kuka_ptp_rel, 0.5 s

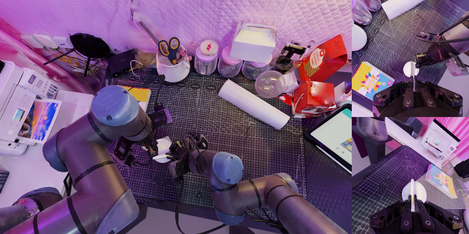R joints 111 -72 136 -178 -57 91, 355 86 71, 13 63 -77, 85 33 41, 10. L joints 43 -97 118 -111 -93 -166, 373 130 198, -3 -4 -100, -86 -50 4, 5. Camera 271 -21 809, 31 14 -94, 15 -98 -9

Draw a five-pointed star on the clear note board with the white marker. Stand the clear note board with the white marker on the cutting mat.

R: PTP_REL {A1 -0.03, A2 0.15, A3 -0.08, A4 -0.24, A5 0.01, A6 -0.01}
R: GRIP(25.2)
L: PTP_REL {A1 -0.02, A2 0.05, A3 -0.02, A4 -0.03, A5 0.02, A6 0.05}
L: GRIP(50.3)
